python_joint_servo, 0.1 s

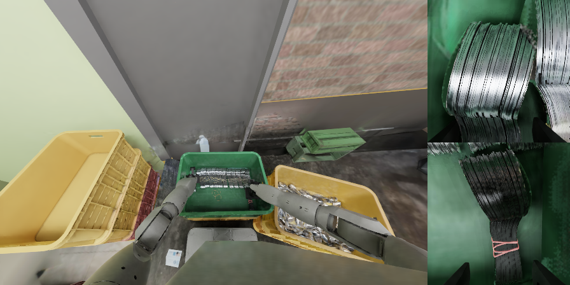R joints -24 -38 76 73 -105 -29 -47, 387 -227 347, 1 -9 -100, -8 -99 8, 47. L joints 17 14 -34 -36 46 26 -13, 540 237 281, 34 3 -94, 10 -100 1, 56. Torso joints -442. Base. Camera 160 62 1345, 60 0 -80, 0 -100 0
right.servo_j([-0.422, -0.667, 1.330, 1.268, -1.827, -0.504, -0.815])
right.gripper.move(0.047)
left.servo_j([0.303, 0.236, -0.602, -0.636, 0.798, 0.449, -0.228])
left.gripper.move(0.056)
torso.move(-0.442)
base.move(0.000, 0.000, 0.000)

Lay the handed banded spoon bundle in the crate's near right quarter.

right.gripper.move(0.048)
left.servo_j([0.304, 0.237, -0.602, -0.634, 0.796, 0.449, -0.234])
left.gripper.move(0.016)
